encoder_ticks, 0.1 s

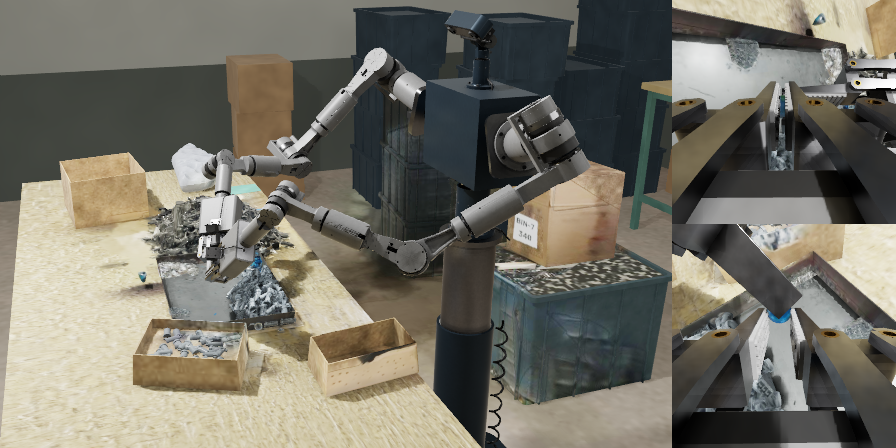R joints -48 87 85 -67 60 69 -35, 621 -20 99, 27 70 -66, 84 -51 -20, 17. L joints 25 99 -77 -53 -52 65 -27, 634 5 107, 26 -71 -66, -26 -71 65, 3. Camera 942 1674 845, -32 -88 -34, -94 35 0
1502,3039,3019,1285,2734,2835,1652,17,2331,3173,1173,1442,1460,2791,1738,3

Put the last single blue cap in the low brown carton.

1502,3039,3019,1285,2734,2835,1652,36,2331,3173,1173,1442,1460,2790,1739,0
